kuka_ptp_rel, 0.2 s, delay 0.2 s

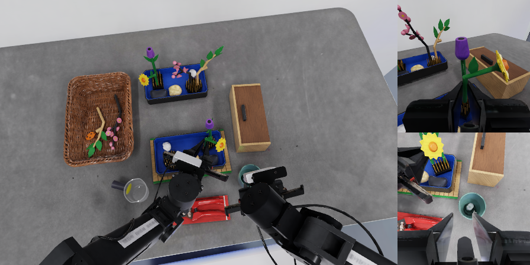R joints 46 69 48 -40 22 33, 244 -142 132, 58 6 -81, 11 -99 1, 28. L joints -50 113 49 50 -20 -3, 373 -48 105, 85 -47 -25, -49 -87 -2, 7. Camera 161 0 743, 36 -5 -93, -13 -99 0

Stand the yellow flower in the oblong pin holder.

R: GRIP(29.5)
L: PTP_REL {A1 0.13, A2 1.60, A3 -0.22, A4 2.48, A5 0.10, A6 0.23}
L: GRIP(0.0)
